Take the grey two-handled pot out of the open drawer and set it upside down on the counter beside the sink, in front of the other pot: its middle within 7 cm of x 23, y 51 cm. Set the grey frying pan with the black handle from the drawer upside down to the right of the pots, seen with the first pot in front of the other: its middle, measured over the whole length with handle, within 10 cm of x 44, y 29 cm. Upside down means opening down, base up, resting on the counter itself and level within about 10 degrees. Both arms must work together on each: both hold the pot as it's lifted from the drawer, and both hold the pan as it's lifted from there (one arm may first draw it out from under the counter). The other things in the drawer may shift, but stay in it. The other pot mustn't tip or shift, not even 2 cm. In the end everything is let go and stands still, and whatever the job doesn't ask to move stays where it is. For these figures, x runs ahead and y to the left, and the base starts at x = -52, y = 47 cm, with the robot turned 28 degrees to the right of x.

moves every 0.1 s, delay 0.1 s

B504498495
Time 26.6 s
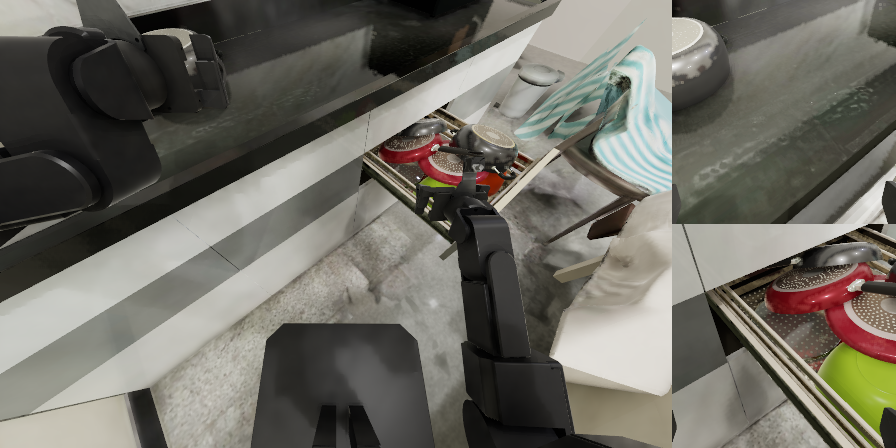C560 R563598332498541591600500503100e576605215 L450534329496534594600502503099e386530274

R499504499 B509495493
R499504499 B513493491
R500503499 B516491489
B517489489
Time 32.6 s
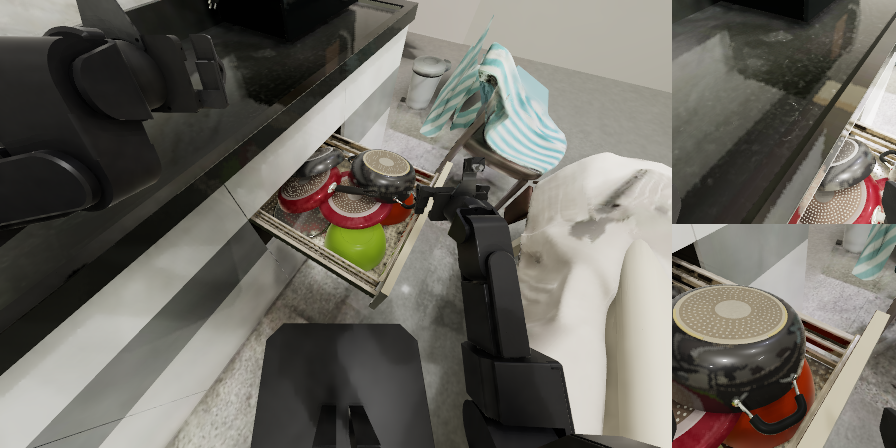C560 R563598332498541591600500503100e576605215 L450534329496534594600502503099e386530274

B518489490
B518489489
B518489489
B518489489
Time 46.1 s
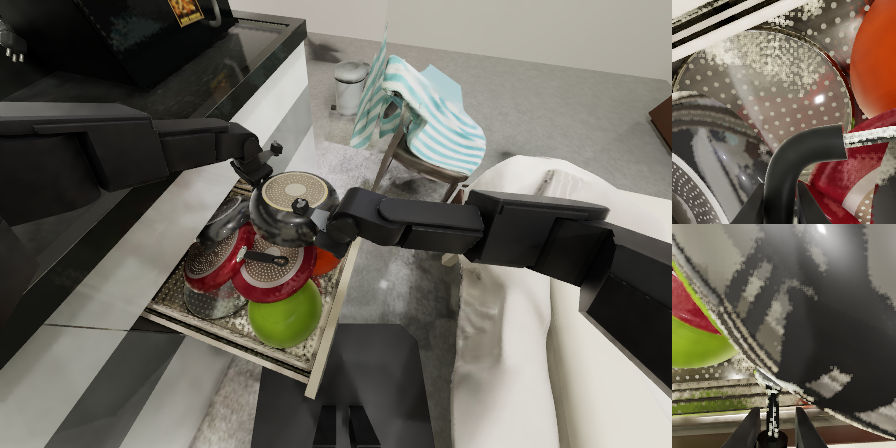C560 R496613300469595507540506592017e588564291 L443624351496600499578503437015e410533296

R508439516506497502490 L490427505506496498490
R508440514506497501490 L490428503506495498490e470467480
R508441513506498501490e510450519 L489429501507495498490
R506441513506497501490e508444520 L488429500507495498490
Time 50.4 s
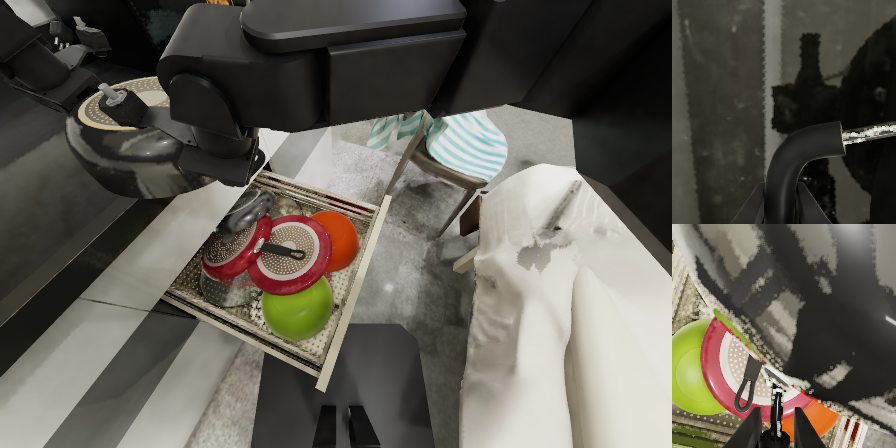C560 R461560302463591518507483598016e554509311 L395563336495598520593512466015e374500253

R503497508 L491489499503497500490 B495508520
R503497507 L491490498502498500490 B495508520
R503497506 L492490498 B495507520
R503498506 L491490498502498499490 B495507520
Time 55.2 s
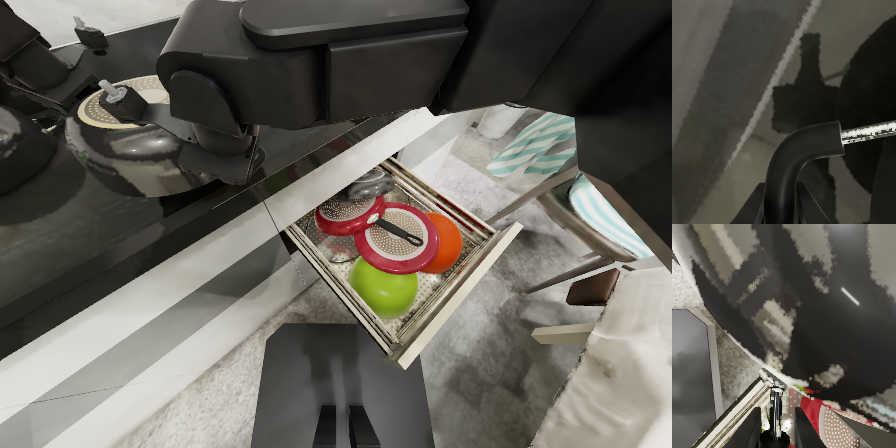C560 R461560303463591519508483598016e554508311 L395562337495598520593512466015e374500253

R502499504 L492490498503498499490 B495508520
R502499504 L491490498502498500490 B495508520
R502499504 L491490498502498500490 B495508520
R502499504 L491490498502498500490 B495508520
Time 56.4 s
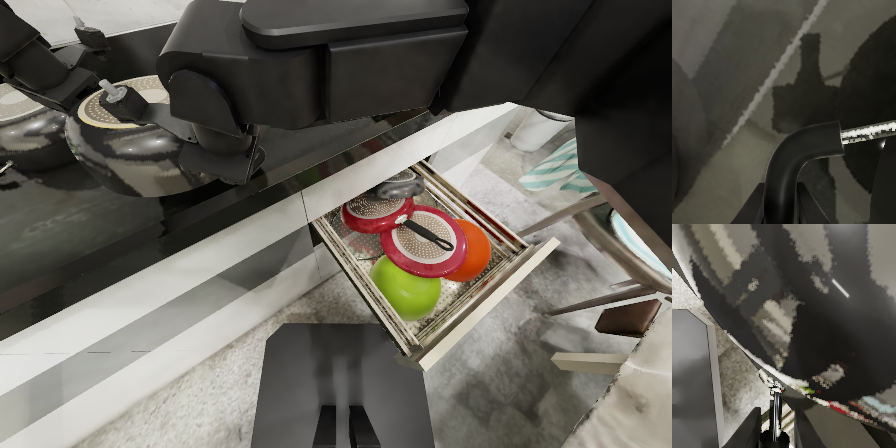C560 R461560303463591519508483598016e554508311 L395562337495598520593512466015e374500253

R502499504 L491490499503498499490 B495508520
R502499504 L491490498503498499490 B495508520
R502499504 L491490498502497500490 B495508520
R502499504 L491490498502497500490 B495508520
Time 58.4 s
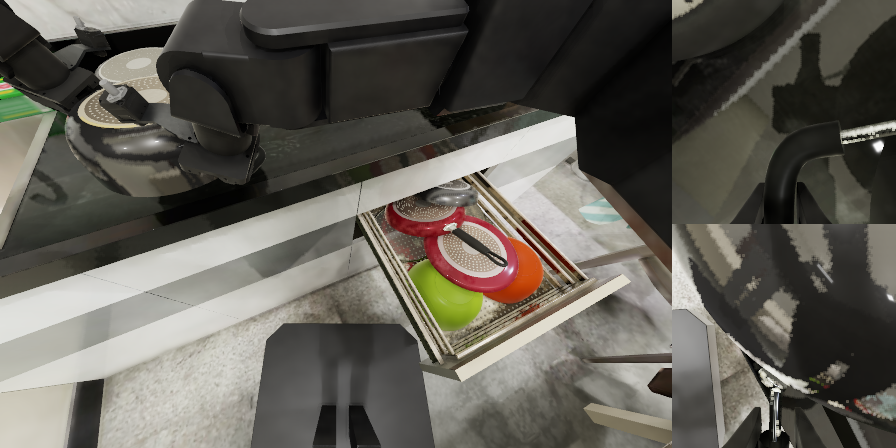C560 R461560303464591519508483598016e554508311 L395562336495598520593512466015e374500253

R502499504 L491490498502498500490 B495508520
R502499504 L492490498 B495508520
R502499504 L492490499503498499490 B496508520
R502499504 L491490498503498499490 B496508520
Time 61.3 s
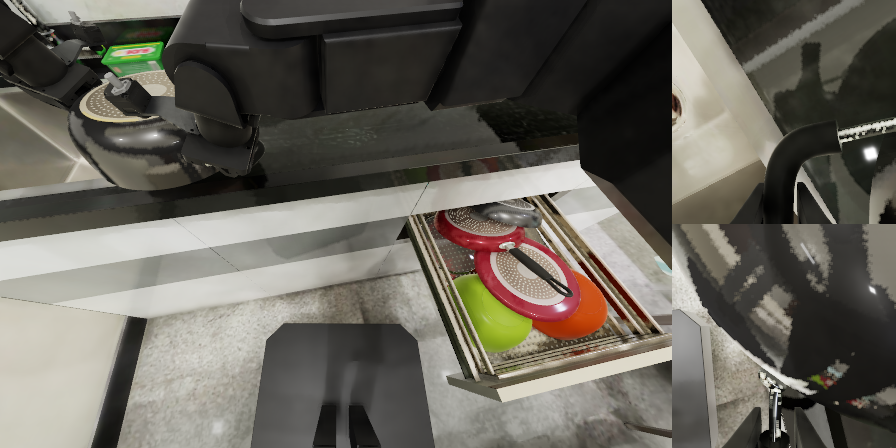C560 R459561310463591520507481598016e554508311 L393562342496597525593512467015e375500256

R494511528503501498490 L483502524504496499490
R492511526503501499490 L482503521503496499490
R492513526504500499490 L482504522504496499490
R493513523503500499490 L484504521503496499490
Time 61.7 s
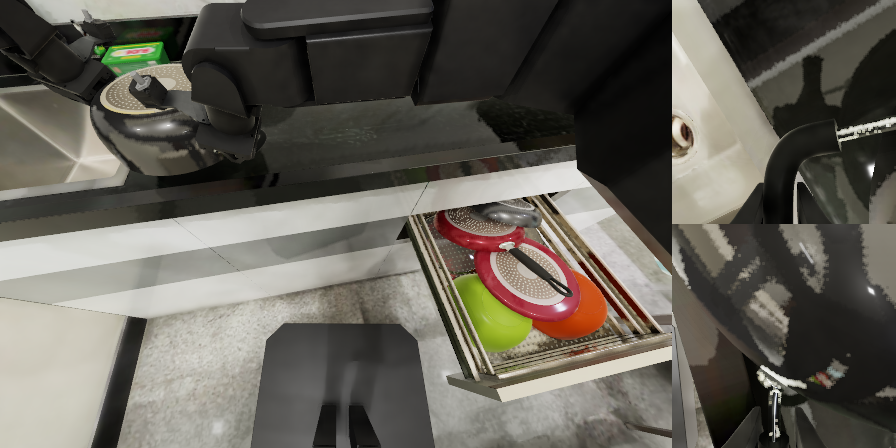C560 R457565321465590525506476597016e552508311 L391566353497595530594513468015e379501263

R495515515 L486506513502496499490
R496516510 L487507508502497499490
R496517506 L487508505501497499490
R497514505 L488504504501497500490
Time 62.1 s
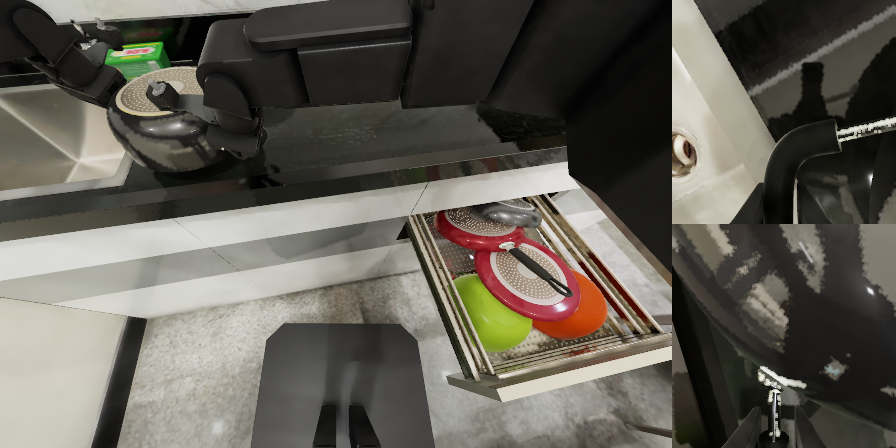C560 R456570326465590526506475597016e550510310 L390571357498595531594512468015e381503268

R498511503 L489502502501497500504
R498511501 L490501501501497500500
R498512499e497514500 L490502500501497500500
R498512499501500499505e497514500 L490502500
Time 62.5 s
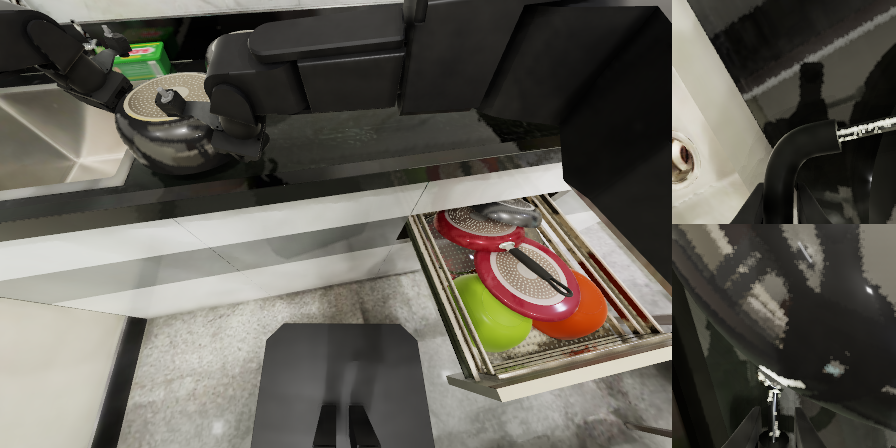C560 R456572327465590526507474596016e549511311 L390573358498595531594512469015e382504269

R497511498 L491501499
R497508498500500500507 L491499499501498500507
R497507498 L491497500
R497506497 L491497500
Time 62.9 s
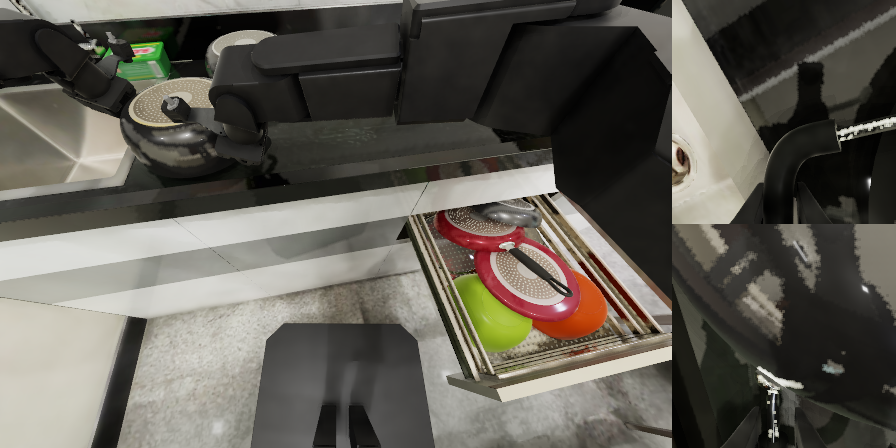C560 R456574328466590527508474596016e549514311 L389575358498595531594512469015e382505269

R497505495 L491495500
R497505495 L491495500
R497505494 L491495500
R497505494 L491494500
R497504494500498499508 L491495500501498500508
R497504494 L491495500
R497504494 L491494500
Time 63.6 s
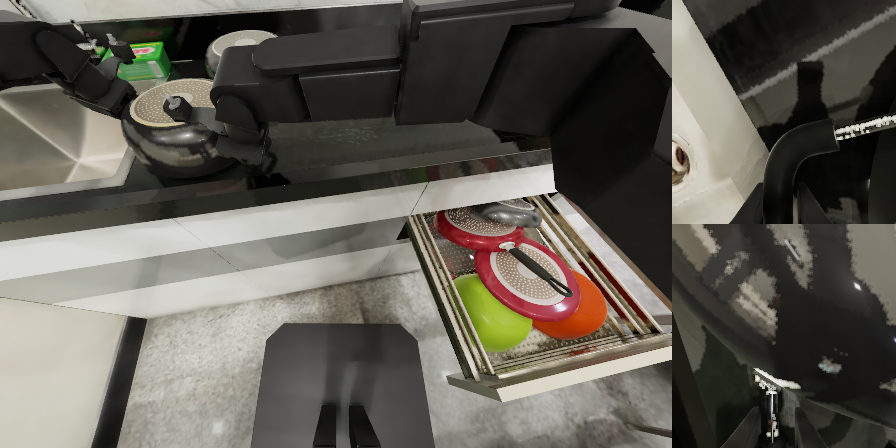C560 R457575329466590528509474596016e549514311 L389575358498595530594512469015e382505269

R494503491 L493494500
R493503489500496500500 L495493501
R493503489499497501500 L495493501
R493503489499497500521 L495493501502498500520
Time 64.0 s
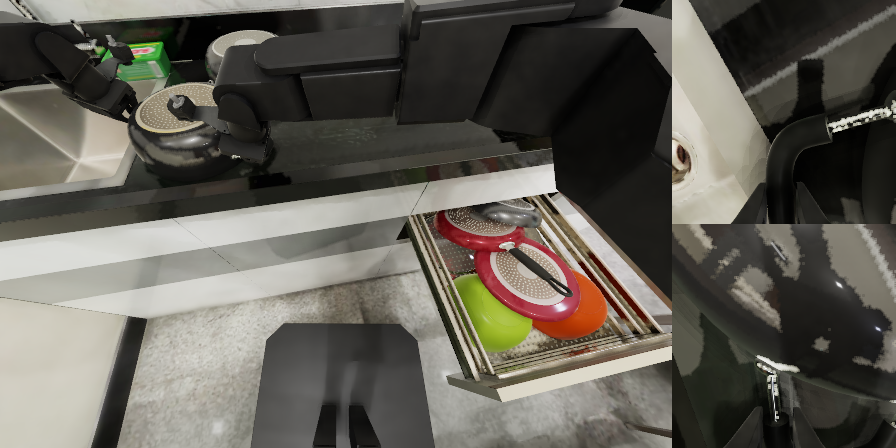C560 R457575330467590528510473596015e550514311 L388576358498595530594512469014e382505269

R494504489499497500521 L495493501502498500520
R493504489499497500512 L497493500502499500513
R493503489499496500500 L497494500
R493504489499496500500 L498494500
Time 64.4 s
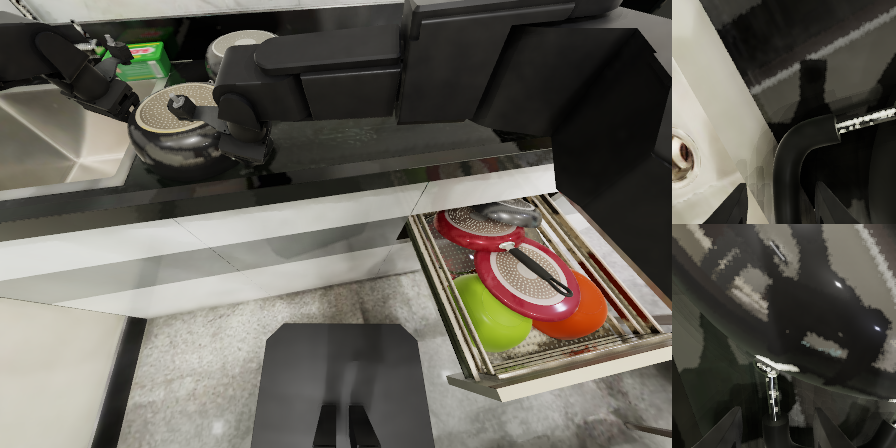C560 R457575330467590528510473596035e550514311 L388576358497595531595513471033e382505269

R493503488499497501500 L498493500
R493503489499497501500 L498494500
R493504488499496500500 L498494500
R494504488499496500500 L498494500
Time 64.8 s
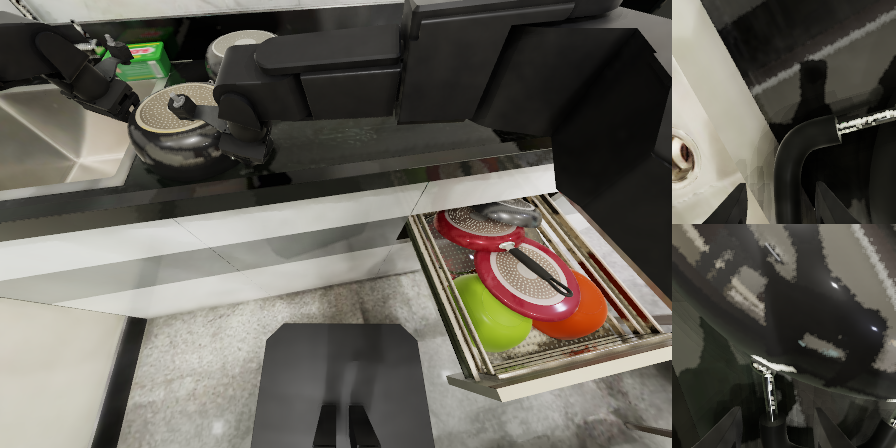C560 R457575330467590528510473596035e550514311 L388576358497595531595513471033e382505269

R494504488499497500500 L498494500
R494503488499497500500 L498493500
R493503488499496500500 L498495499
R493504488499496500500 L498497498
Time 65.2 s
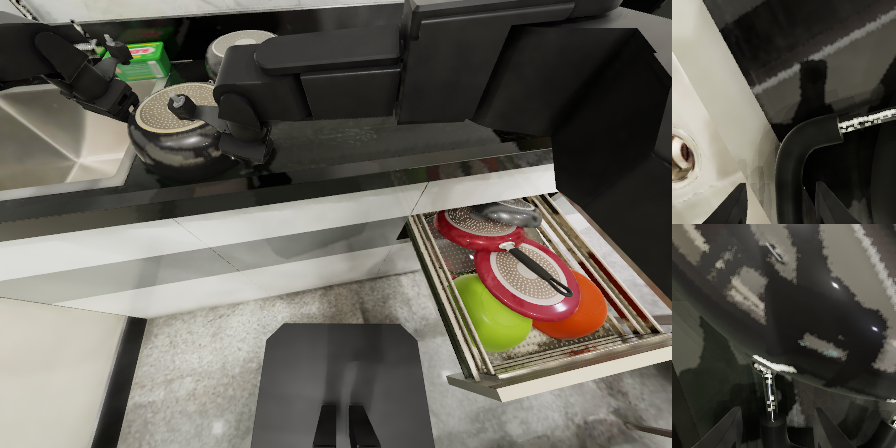C560 R457575330467590528510473596035e550514311 L387576358497595531595513471033e382505269

R493503488499497500500 L499497499
R493503488499497500500 L499497499
R493503488499496501500 L499497499
R493503488499496501500 L499497499
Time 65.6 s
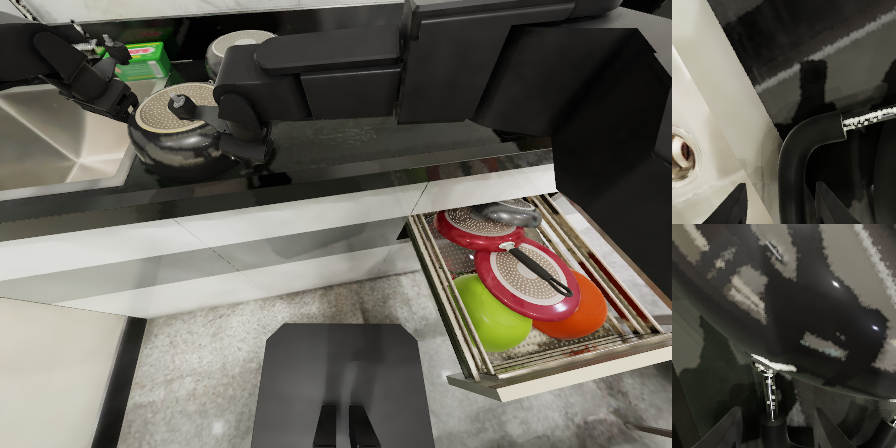C560 R457575330467590528510473596035e550514311 L387576358496595531595513471033e382505269

R493504488499497500500 L499497499
R494504488499497500500 L500498499
R493504488499496500500 L501498500
R493504487499496500500 L502498501
R493503488499496500500 L502498501
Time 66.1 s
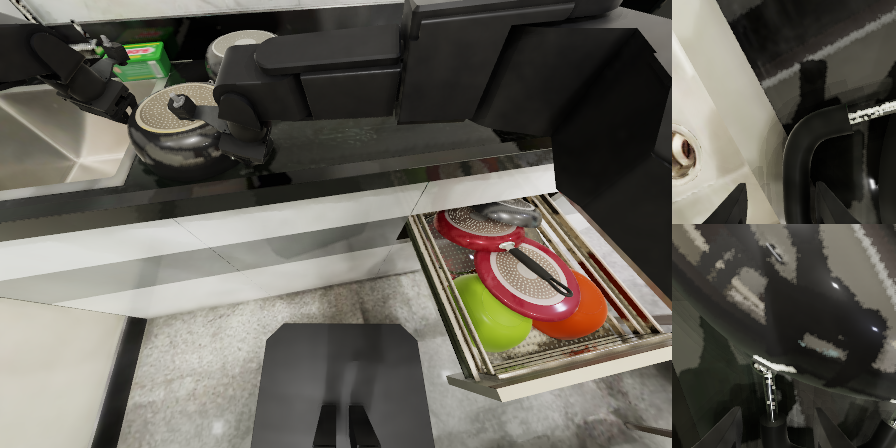C560 R457575330467590528510473596035e550514311 L386576357496595531595513471033e381505268

R494498487499496500500 L502489499
R495493486499497500500 L502480498
R496486486500497501500 L503467497501502499500
R496483485499496502500 L505461497502503498500
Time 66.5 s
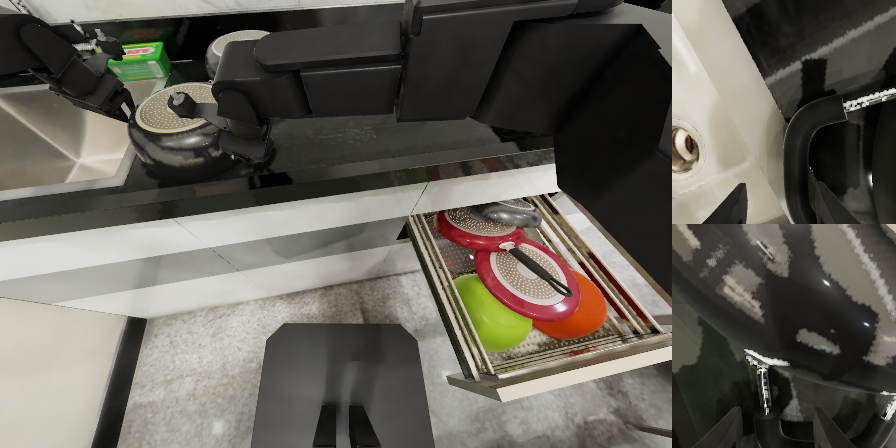C560 R458572331468590530511472595035e550513311 L386570356496595529595513471033e380503267

R495490484498496501500 L505472500503502498500
R495489484499496501500 L510475501504507497500
R497485482498496500500 L515473499503514495500
R502477483499495501507 L516466502506515494506
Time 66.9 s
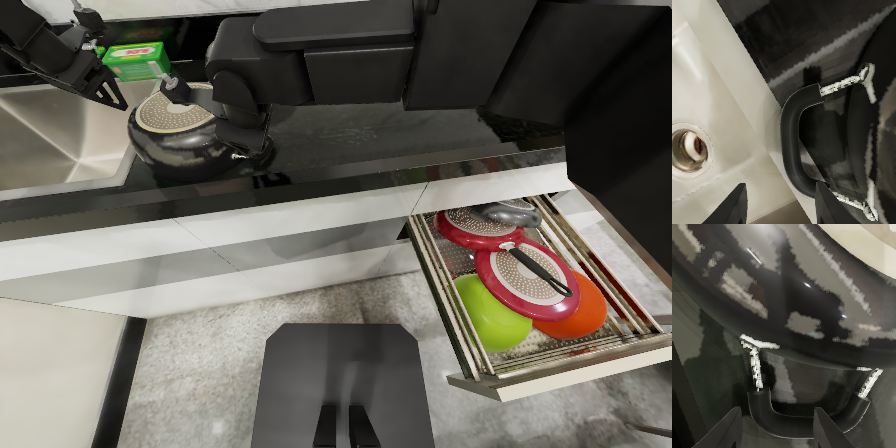C560 R460567330468590529511473596035e553510311 L390560355504595532591510459033e379501264

R505475487501495501507e513491500 L512468504507513494506
R510477487501496501512 L509474503505513494507
R509478487502495501509 L506474504506513495500
R512477487503494500515 L508471506507512494505
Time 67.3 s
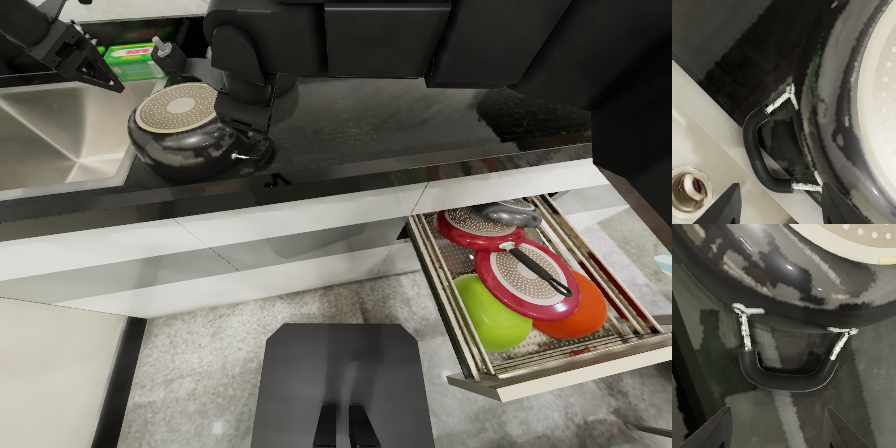C560 R465558330468589532511470595046e558506310 L396552355517592535581508442040e379499262

R514477489503495500511 L512471506506513494500
R506488487501495501506 L506481506504507497500
R497498486499495501500 L503489509
R493505484498495500500e495498500 L506495506
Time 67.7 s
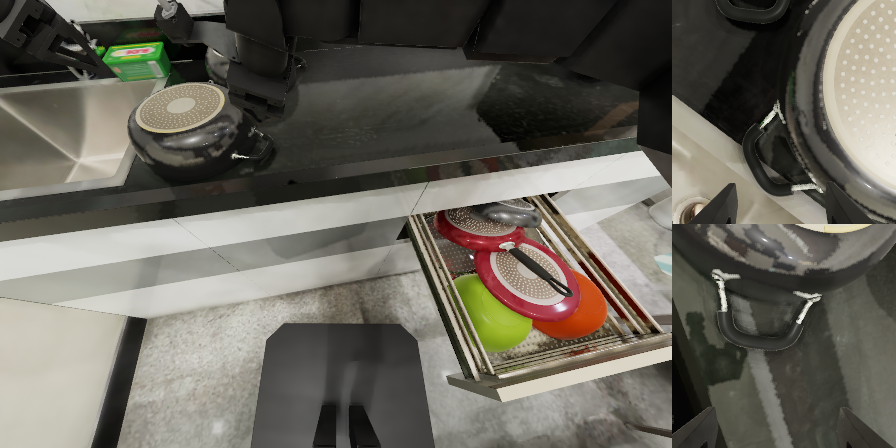C560 R471550332468587536510465593059e565501309 L397545354527589537573507432043e379498262

R492505484498496500500e494498500 L506495506
R493504486499496499500 L506495506
R493506486498495499500 L507495506
R493507486498495499500 L506495506
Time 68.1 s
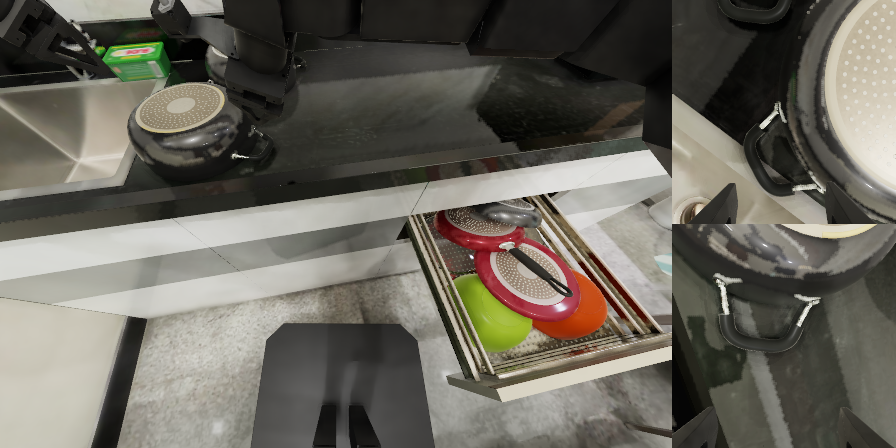C560 R471549331467587536510466593059e565500309 L397545355527589537573507432043e379498262

R493506487498496499500 L507495505
R494506487498496499500 L506495506
R494506487499496499500 L507495505
R493506487499496499500 L506495506
R493506487499496499500 L507495505
R494506488499496500500 L506495505
R494506488499496500500 L507495505
R493506487498496499500 L507495505
R493506486498496499500 L507495506
R493506487499496499500 L507495505
R493506487499496499500 L507495505 B500496498
R493506487499496499500 L507495505 B499491497
R494506488499496499500 L507495505 B499486496
R494506488499496499500 L507495505 B498482495
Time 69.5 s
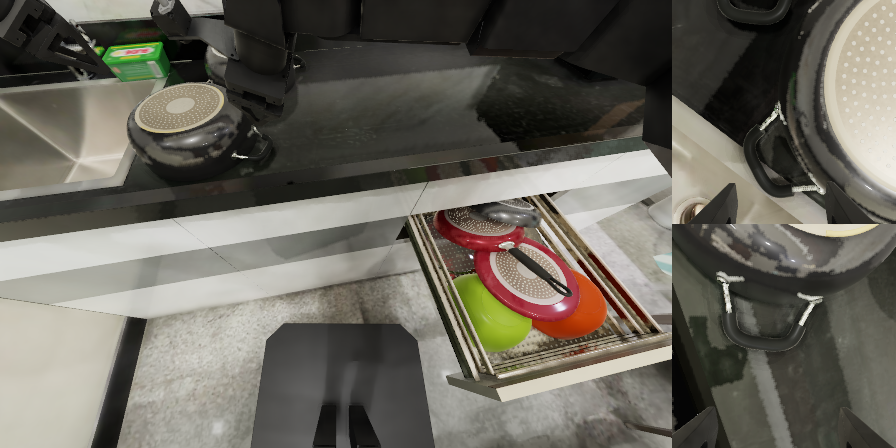C560 R471549331467587535510466594059e566500309 L397545355527589537573507432043e379498262

R494506487499496499500 L506495505 B498480494
R494506488499496499500 L504497504 B498479494
R494506487499496499500 L500498502 B498479494
R494506487499496499500 L498499501 B498479494
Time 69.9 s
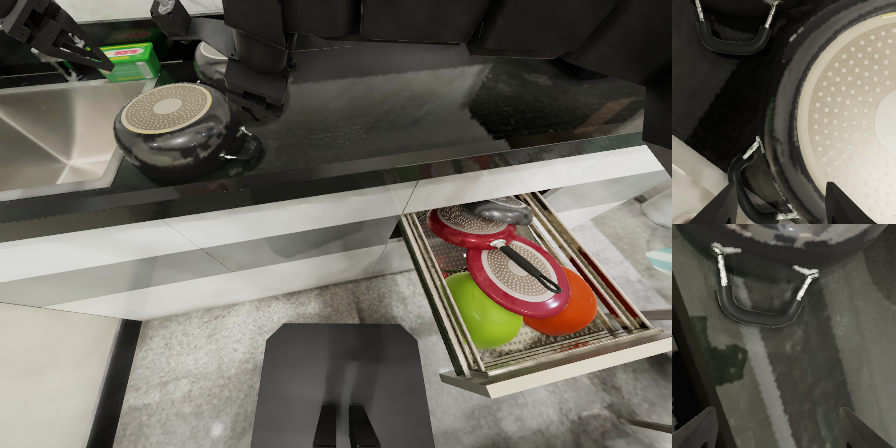C560 R471549331467587535510466594059e565500309 L399544356527589538572507431043e379497263

R493506487499496499500 L498499500 B498479494
R493506487499496499500 B498479494
R494506487499496499500 B498479494
R494506487499496499500 B498479494
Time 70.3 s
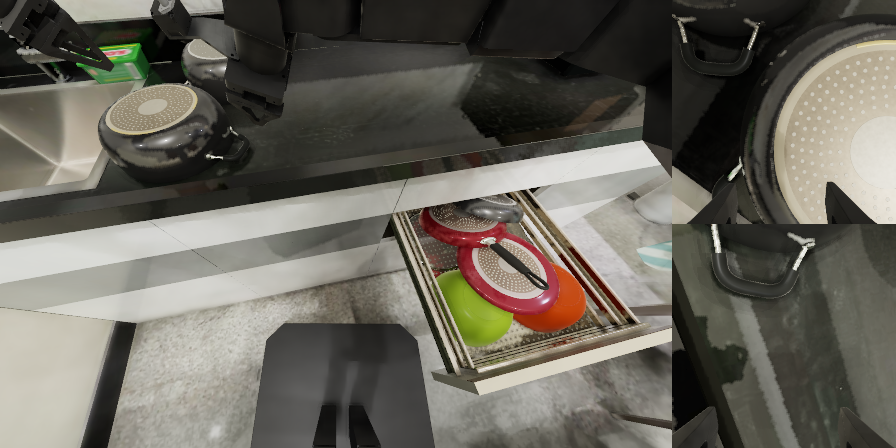C560 R471549331467587535511466593059e565500309 L399544356527589538572507431043e379497263

R494506487499496499500 B498479494
R493506487499495499500 B498479494
R493506487499495499500 B498479494
R494505489499497500500 B498479494
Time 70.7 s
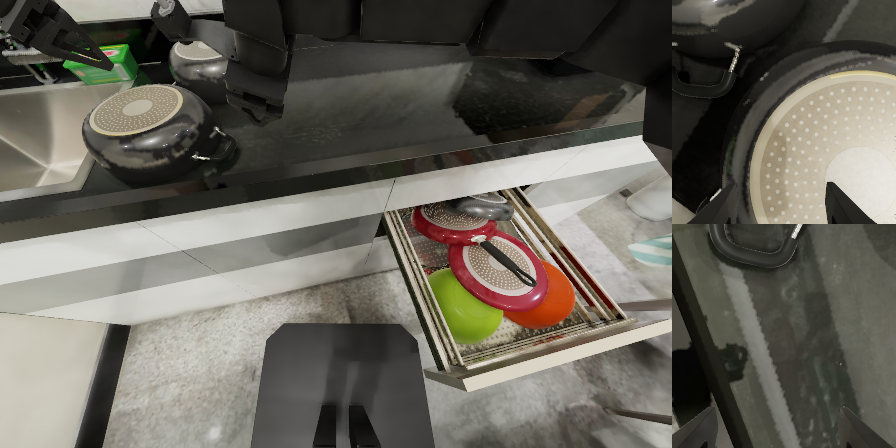C560 R471549331467588535510466594059e565500309 L399544356527588538572507431043e379497263

R494504489499497500500 B498479495
R494505489499497499500 B498479495
R494505490499497499500 B498479494
R494505490499497500500 B498479494
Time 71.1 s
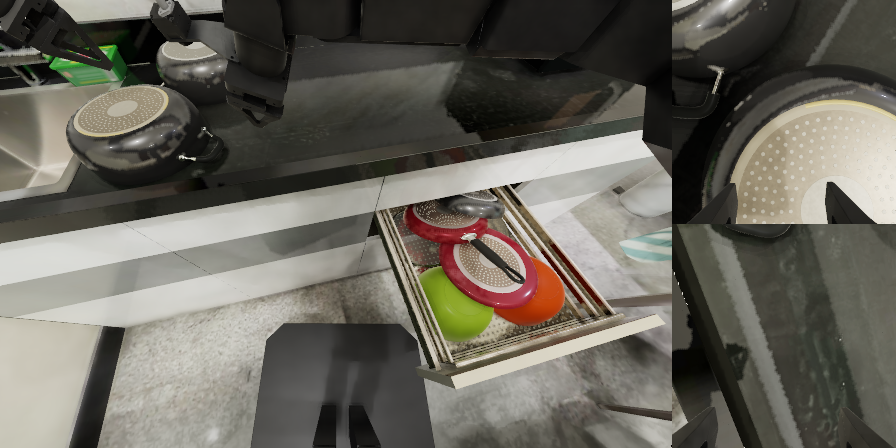C560 R471549330467587535510466594059e565500309 L399543356527588538573507432043e379497263

R494504490499497500500 B498479494
R495505490499497500500 B498479494
R495505491499497500500 B498479494
R495505491499497499500 B498479494
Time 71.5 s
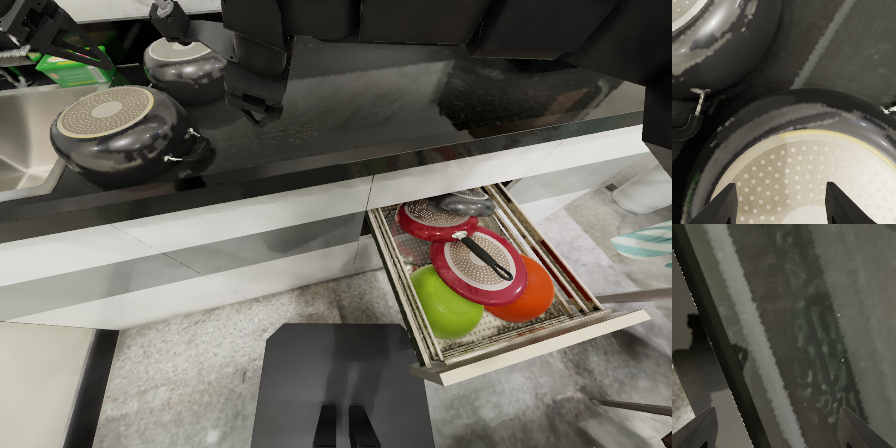C560 R471549330467587535510466594059e565500309 L399543356527588538573507432043e379497263

R495505491499497499500 B498479494
R495505491499497500500 B498479494
R495504491499497500500 B498479494
R495505491499497499500 B498479495
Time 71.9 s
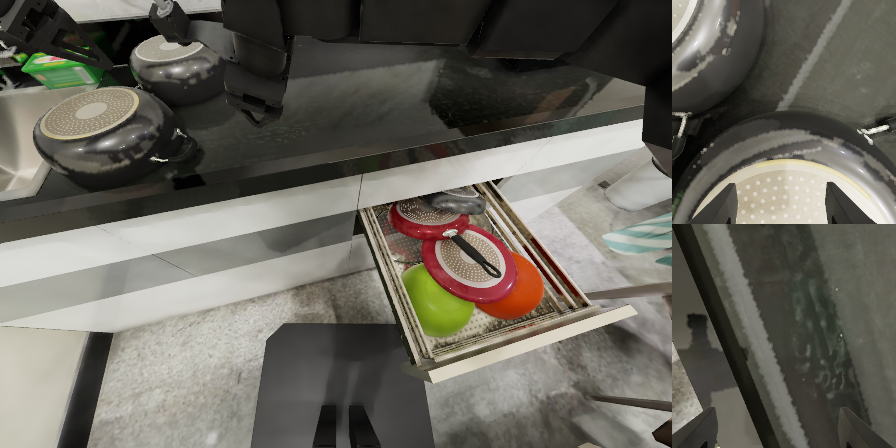C560 R471549330467587535510466594059e565500309 L399543356527588538573507432043e379497263

R495505491499497499500 B498479495
R495504491499497500500 B498479494
R495504491499497500500 B498479494
R495504492499497500500 B498479494
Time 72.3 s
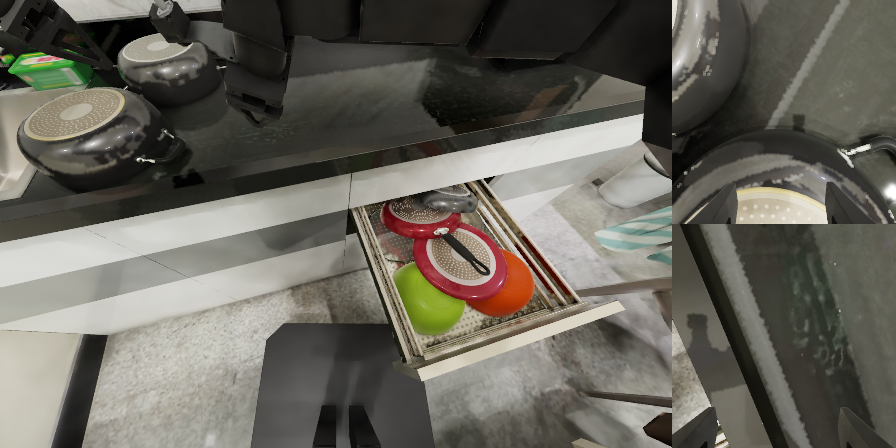C560 R471549330467587535510466594059e565500309 L399543356527588538573507432043e379497263

R495505491499497499500 B498479494
R495505492 B498479494
R495504492 B498479494
R495504491 B498479494
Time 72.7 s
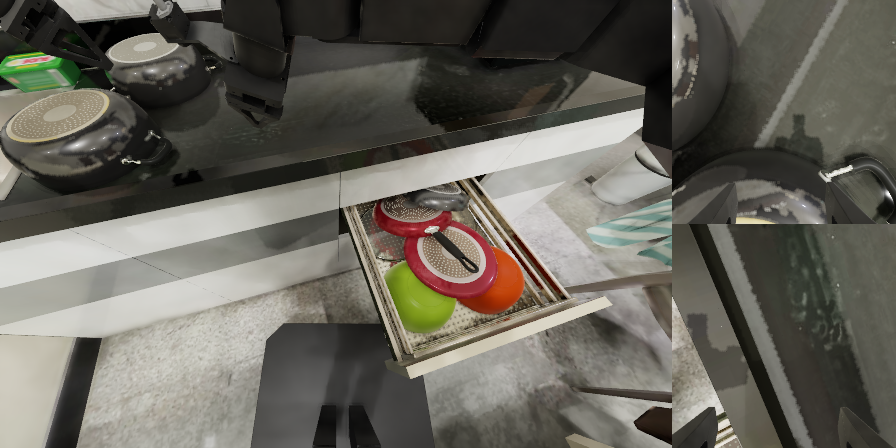C560 R471549330466587535509466594059e565500309 L399543356527588538573507432043e379497263

R495504491499497500500 B498479494
R495504492 B498479495
R495504492 B498479494
R495504492 B498479494
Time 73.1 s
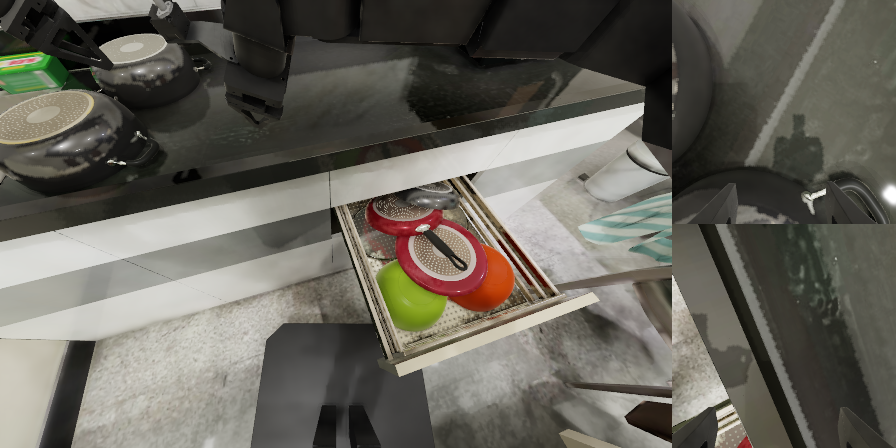C560 R471549330467588535509466594059e565500309 L399543356527588538573507432043e379497263

R495504492 B498479494
R495504492 B499484496
R496504493 B499489498
R497503494 B500494499
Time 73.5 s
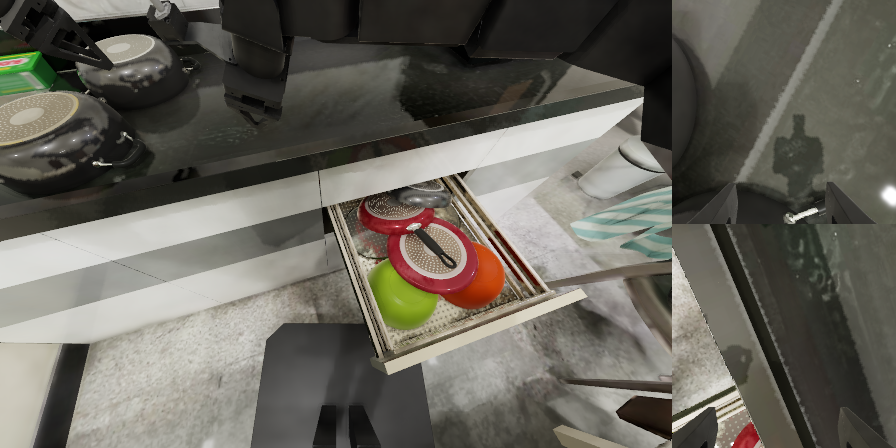C560 R470549329466588535508466594059e564500309 L399543356527588538573507432043e379497263

R498502495
R499502497
R499502498
R499502498
